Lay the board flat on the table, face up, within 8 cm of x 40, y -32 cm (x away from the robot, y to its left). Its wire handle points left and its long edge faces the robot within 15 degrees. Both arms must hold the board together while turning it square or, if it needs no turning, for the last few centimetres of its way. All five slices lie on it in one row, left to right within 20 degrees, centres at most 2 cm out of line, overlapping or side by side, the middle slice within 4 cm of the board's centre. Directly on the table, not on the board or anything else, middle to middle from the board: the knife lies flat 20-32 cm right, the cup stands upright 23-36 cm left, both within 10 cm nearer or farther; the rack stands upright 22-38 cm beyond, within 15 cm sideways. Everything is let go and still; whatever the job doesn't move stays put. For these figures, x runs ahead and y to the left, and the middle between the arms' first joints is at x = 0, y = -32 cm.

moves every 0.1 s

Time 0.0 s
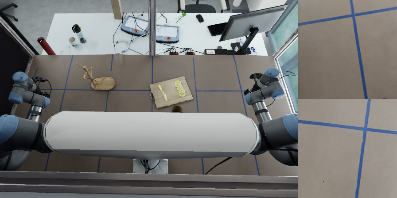C565 R693839414501600494599500511088 L289831406496600497599504484088

L517500499500500500460
L535499499500501500460
L562498498500501500460
L584497497501502500490
L599497497501503499469
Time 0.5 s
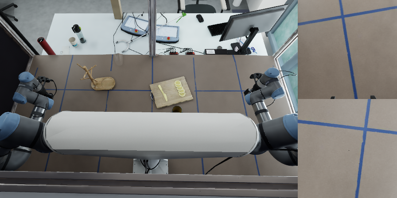C565 R693839414501600494599500511088 L299831405496600497598504483057

L608497496501503499485
L613497495501503499494
L615496495500503499494
L616496494
L617496495500503499500
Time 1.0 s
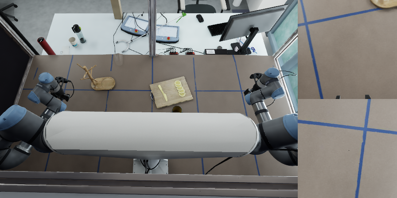C565 R693839414501600494599500511088 L335830403496600497598503480042

L617496494
L617496494501503499500
L617496494
L617496494
L617497494501503499500
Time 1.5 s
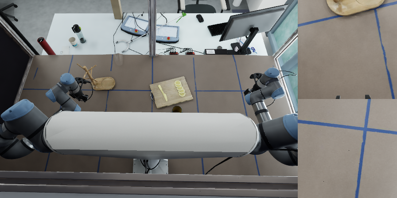C565 R693839414501600494599500511088 L370829402497600498597503478042

L617497494
L617499494500503499500
L617500494500503499500
L617502494
L617504494501503499500
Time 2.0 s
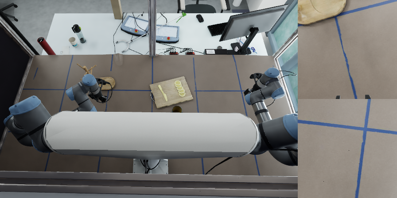C565 R693839414501600494599500511088 L401829400497600498597502475042

L616508494
L615511494501503499500
L615513494
L615515494
L615517494500502499500
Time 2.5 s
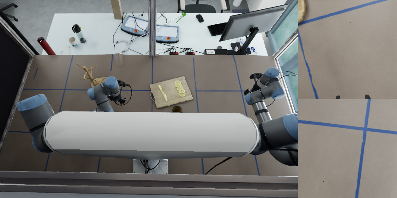C565 R693839414501600494599500511088 L439833398498600499596501472042

L615518494500503499500
L615519494
L616519495
L616519495500503500500
L616519495
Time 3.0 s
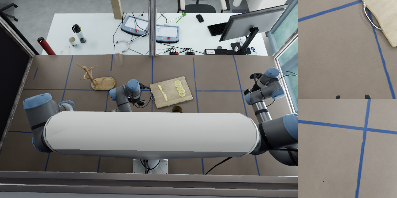C565 R693839414501600494599500511088 L473839396499600499595501470042

L616519494501503499500
L616518494501503499500
L615518494501503499500
L615518494
L613518495500503499500
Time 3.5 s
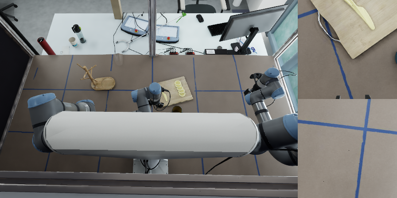C565 R693839414501600494599500511088 L507845394499600500594501467042

L612518495
L597515495
L583513496
L557508497
L536505498
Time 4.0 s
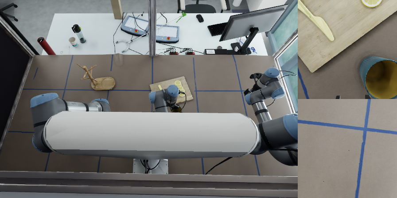C565 R693839414501600494599500511088 L534850392500600499594500465042

L520502499
L510500499
L506499499
L503499499
hold
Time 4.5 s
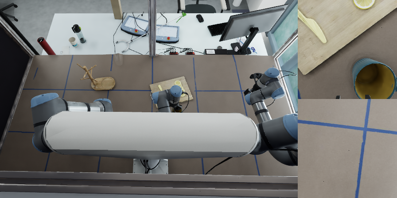C565 R693839414501600494599500511088 L538850392500600499594500465042

hold
hold
hold
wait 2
L498501501
L498501501
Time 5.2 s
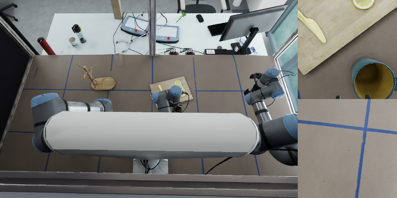C565 R693839414501600494599500511088 L538850392500600500594500465042

hold
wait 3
L506509508
L511518515501501500500
L512531515
L511539513
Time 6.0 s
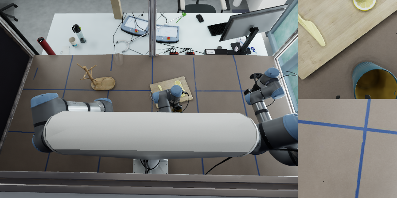C565 R693839414501600494599500511088 L540854394500600500594500465042

L508538509
L505534505
L504525501
L503518499
L503511498
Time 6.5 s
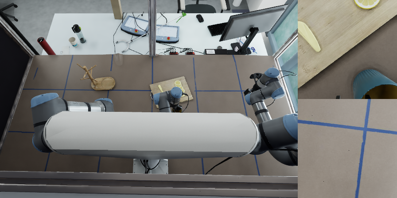C565 R693839414501600494599500511088 L540863396500600500593500464042

L502506498
L502503498
L502502498
L502501498
L502501498
L502501498
L502500499
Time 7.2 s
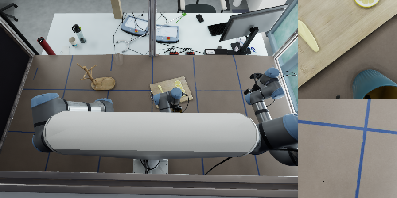C565 R693839414501600494599500511088 L541865396500600500593500464042

hold
hold
hold
hold
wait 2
L499500500500500500460
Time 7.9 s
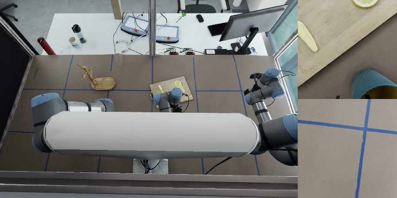C565 R693839414501600494599500511088 L541864396500600500593500464042

L499500500500500500460
L499500500500500500460
hold
L499499500500500500473
L499500500500500500489
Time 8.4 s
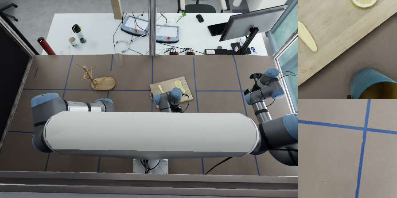C565 R693839414501600494599500511088 L542864396500600500593500464008

L497483500500500500492
L496467501500500500493
L475457503500501500493
L454452506
L430463508500502500493
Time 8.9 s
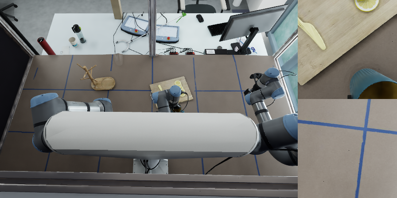C565 R693839414501600494599500511088 L537855396500600500593500464008

L413475510500503500493
L402486511500503500493
L396493511500504500493
L393496511500504500493
L391498511500504500493
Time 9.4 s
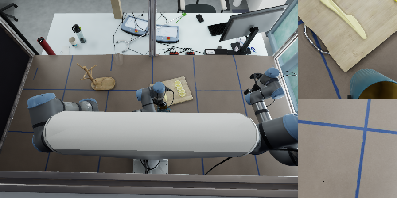C565 R693839414501600494599500511088 L508851400500600500592500460008

L391498511500504500493
L391499511500504500493
L391499511500504500493
L391499512500504500493
L391498512500504500493
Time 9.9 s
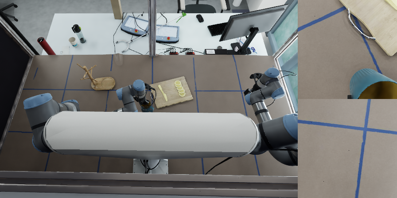C565 R693839414501600494599500511088 L479851403500600500590500457008

L391498512500504500493
L392498511500504500493
L392498511500504500493
L392499511500504500493
L393499511500504500493
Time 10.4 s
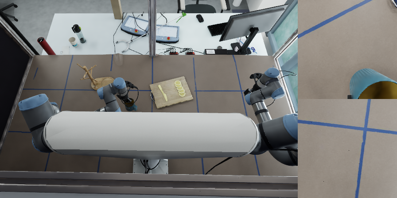C565 R693839414501600494599500511088 L446850408500600500588500453008

L406507510500503500493
L419515508
L444526506
L464535504
L480535502
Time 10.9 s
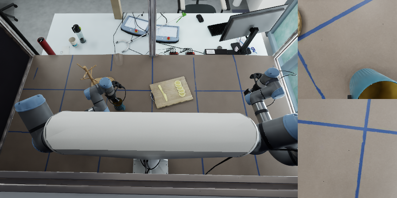C565 R693839414501600494599500511088 L421855411500600500587500451008

L490531501
L495522500
L498514500
L499508500
L499505500
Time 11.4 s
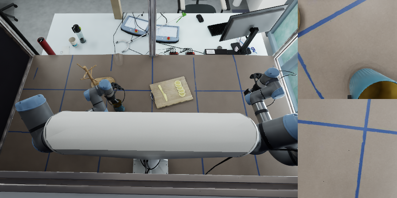C565 R693839414501600494599500511088 L419861411500600500587500451008

L499503500
L499502500
hold
hold
hold
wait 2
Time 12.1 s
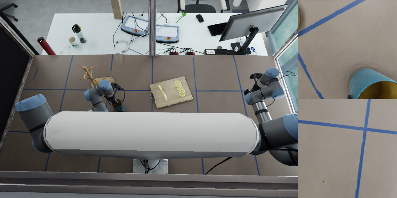C565 R693839414501600494599500511088 L419862411500600500587500451008

R485502508500491500493 L501498500500501500535
R470504515500482501493 L501495500500501500535
R447506528500468501493 L501484500500501500535
R428508537500457501490 L501473500500501500535
R414509544501449502500 L507451501500500500540
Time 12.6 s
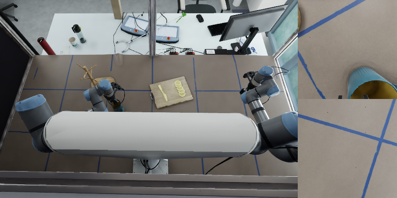C565 R683841420501600494595501533081 L419859411500600500587500450039

R405510548501445502500 L513433501500500500540
R401511550501442502500 L540443502500500500537
R399511551500441502500 L565458502500500500537
R399512551500441502500 L586478502500500499525
R399512551500440502500 L600493502500500499508
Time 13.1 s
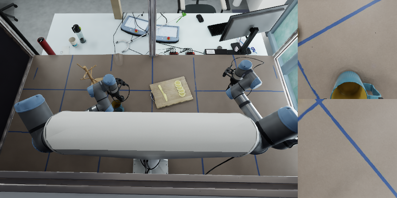C565 R657843434502600496564502576078 L429846411500600500587500450078

R399512551500440502500 L607503502
R399512551500440501500 L611508502
R398512551501440502500 L613511502
R398512551501440502500 L614512502
R398512551501440502500 L614512502
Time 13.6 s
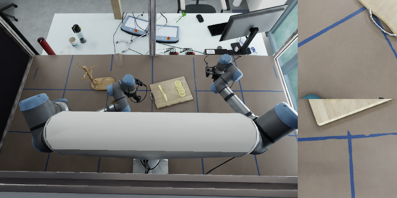C565 R627847450502600498507502600078 L462848412500600500587500450080

R398512551500440502500 L614512502
R398512551500440502500 L613512502
R398512551500440501500 L612511502
R399512550500441502500 L597510501
R400511549501442502500 L583508501
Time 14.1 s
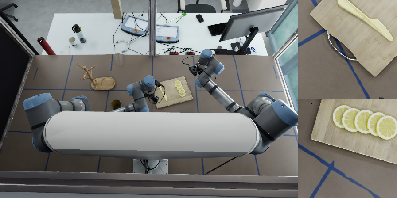C565 R594851468501600499442501582078 L498852412500600500587500450080

R413510542501449502500 L558505500
R425508536501457501500 L537502500
R448506525500470501500 L520501500
R467503515500481500500 L510500500
R481502508500490500500 L505499500
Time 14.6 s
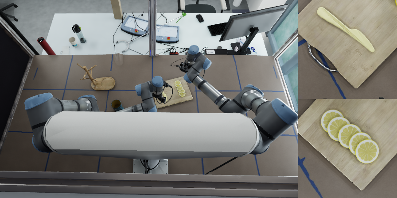C565 R575853478500600500415500552078 L510853412500600500587500450080

R490501504500495500500
R495501502 L498499500
R497500501 L496500500
L496500500
L496500500
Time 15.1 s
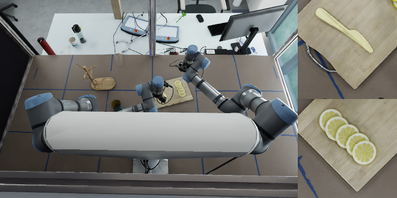C565 R573853479500600500413500549078 L510853412500600500587500450080

L497500500
L498500500
hold
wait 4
R500513503 L502513498
R500526506 L503526495
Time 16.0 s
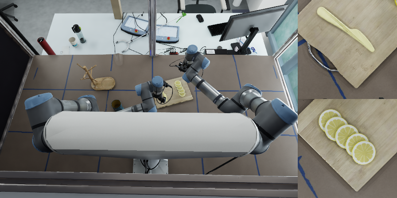C565 R573854479500600500413500549078 L510854412500600500587500450080

R500545511 L505546491500499500500
R498559514 L506562487
R498562512 L505566488
R498560509 L503564491
R499549506 L502552493
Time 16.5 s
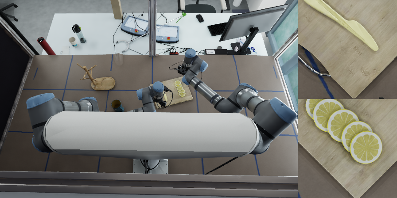C565 R573870482500600500413500550078 L511870409500600500587500451080

R499539503 L501542496
R499527502 L500530497
R499519501 L500521498
R499511500 L500513498
R499506500 L500508498
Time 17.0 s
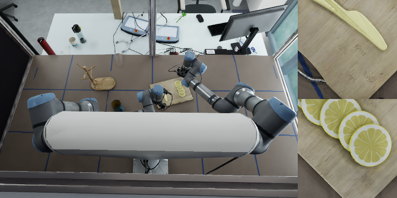C565 R573878482500600500413500550078 L511878409500600500587500451080

R499503500 L501504498
R499502500 L501503498
R498501501 L501502498
L501502498
hold
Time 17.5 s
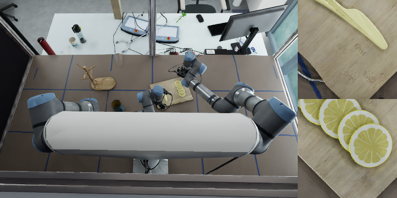C565 R573879482500600500413500549078 L511879408500600500587500451080

hold
hold
hold
hold
R501500499500500500460 L500499501500500500460
R500500499500500500460 L500499501500500500460
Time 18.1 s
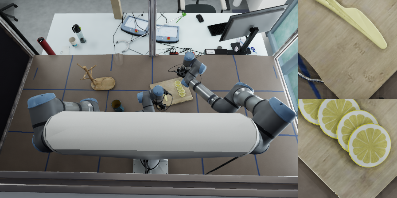C565 R572879483500600500413500549078 L511879408500600500587500451080

R500500499500500500460 L500499501500500500460
hold
R501500499500500500460 L500499501500500500460
R501500499500500500469 L500499501500500501471
R500501498499500500473 L500499502500500500474
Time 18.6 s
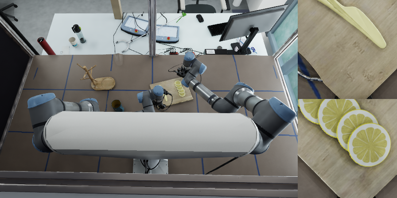C565 R572878483500600500413500549047 L511879408500600499587500451046

R500501498499500500473 L500499502500500500474
R500501498499500500473 L500499502501500500474
L500499502
L500499502
L500499502
L500499502
R497498497 L502497504
R497495497 L502494504
R496492495 L500491503
R495490494 L499488502
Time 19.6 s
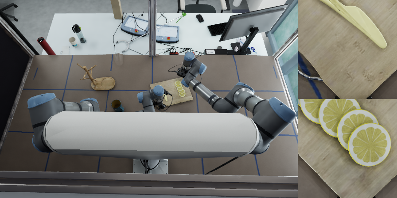C565 R573878482501600500413501550047 L511879408499600499587500451045

R491491489500501501490 L494489499500501499490
R489494485 L490490496501502499490
R487496481500503501490 L485493494501503499490
R485499478500503501490 L483495492501504499490
R485499477500504501490 L482496490501504499490
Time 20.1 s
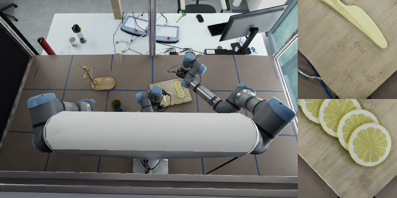C565 R571876479501600500414501552046 L507877406499600499586500449045

R484500476500504501490 L482496489501504499490
R484500476499503501490 L482496489501504499490
R484500476499503501490 L482496489501504499490
R484500476499503501490 L482497489501504499490
R484500476499503501490 L482497489501504499490
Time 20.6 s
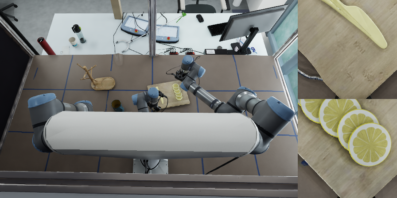C565 R568876473501600500416501555046 L502877402499600499584500446045

R484500476500503501490 L482497489501504499490
R484500476500503501490 L482497489501504500490
R484500476500503501490 L482497489501504500490
R484499476500503501490 L482497489501504500490
R484499476499504501490 L482497489501504499490
